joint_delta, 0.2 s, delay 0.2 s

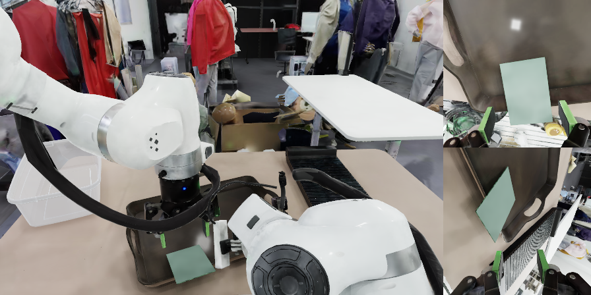R joints 2 -41 68 -160 -34 147 8, 304 -110 107, 79 -21 -58, 60 8 79, 51. L joints -16 -12 -27 -142 -10 130 -53, 315 94 79, -5 -2 -100, 31 -95 0, 87. Camera -135 33 533, 89 -3 -46, -4 -100 0

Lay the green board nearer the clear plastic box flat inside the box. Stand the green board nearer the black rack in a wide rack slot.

R488499553511489476510499 L498508497506493492485500
